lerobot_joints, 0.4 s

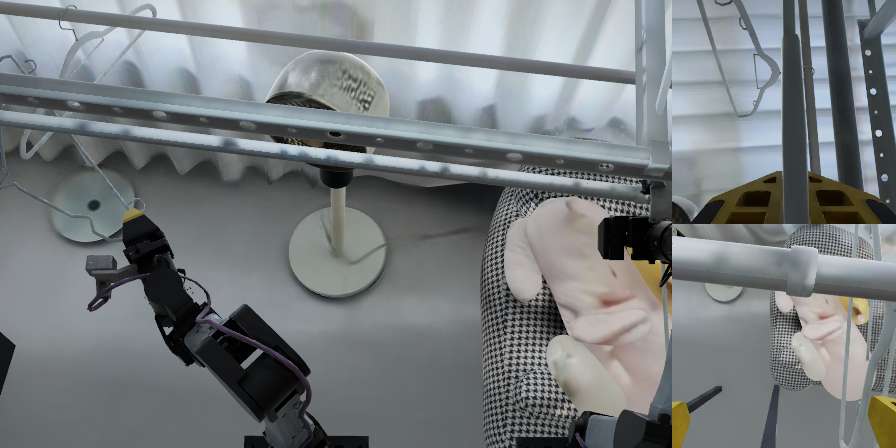R joints -13 77 97 -83 -6 -12, 274 -277 318, 48 0 -88, 1 -100 1, 94. L joints 46 97 34 67 19 -92, 350 512 222, 89 45 8, -7 -3 100, 6. Camera -248 179 1445, 43 0 -90, 1 -100 0
{"right_j1.pos": -13.0, "right_j2.pos": 76.5, "right_j3.pos": 97.2, "right_j4.pos": -82.7, "right_j5.pos": -5.8, "right_j6.pos": -12.2, "right_grip.pos": 100, "left_j1.pos": 45.7, "left_j2.pos": 96.5, "left_j3.pos": 34.1, "left_j4.pos": 67.3, "left_j5.pos": 19.0, "left_j6.pos": -91.8, "left_grip.pos": 6}

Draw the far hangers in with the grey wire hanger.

{"right_j1.pos": -13.0, "right_j2.pos": 76.5, "right_j3.pos": 97.2, "right_j4.pos": -82.7, "right_j5.pos": -5.8, "right_j6.pos": -12.2, "right_grip.pos": 100, "left_j1.pos": 44.8, "left_j2.pos": 99.4, "left_j3.pos": 36.1, "left_j4.pos": 69.0, "left_j5.pos": 21.7, "left_j6.pos": -91.7, "left_grip.pos": 0}
